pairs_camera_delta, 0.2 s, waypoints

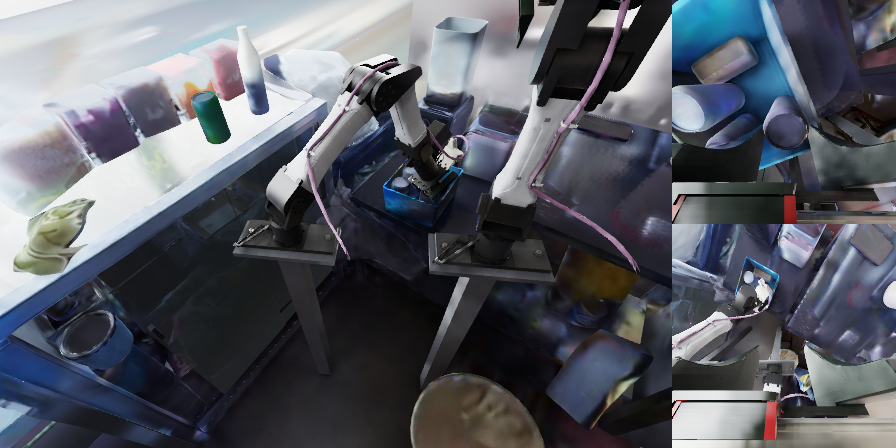R 379 -345 585, 16 22 96, 98 7 -18, 70. L 298 -93 1011, 53 38 76, 49 59 -64, 64. Camera 818, -7 -67 -74

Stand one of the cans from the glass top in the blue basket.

R: position x=+0 y=+0 z=+0 rotation rx=-0.2 ry=-0.5 rz=-0.3 grip=-1 | L: position x=+1 y=-2 z=+0 rotation rx=-0.2 ry=+0.1 rz=+0.1 grip=+6
